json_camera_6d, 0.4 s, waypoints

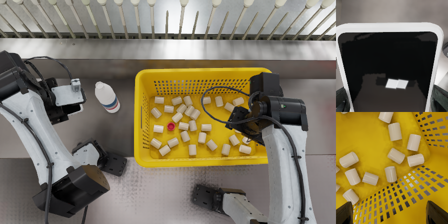R 234 52 646, 10 22 97, 88 44 -19, 72. L -342 -21 653, -11 11 99, 34 94 -6, 82. Camera 830, 3 -32 -95
{"right": {"position": [0.234, 0.052, 0.646], "rotation": [0.472, -0.868, 0.151, 0.876, 0.444, -0.188], "gripper": 0.072}, "left": {"position": [-0.342, -0.021, 0.653], "rotation": [0.935, -0.325, 0.144, 0.336, 0.940, -0.062], "gripper": 0.082}}

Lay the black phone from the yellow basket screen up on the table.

{"right": {"position": [0.167, 0.047, 0.682], "rotation": [0.604, -0.778, 0.173, 0.794, 0.567, -0.220], "gripper": 0.062}, "left": {"position": [-0.370, 0.018, 0.705], "rotation": [0.909, -0.387, 0.154, 0.408, 0.902, -0.144], "gripper": 0.070}}
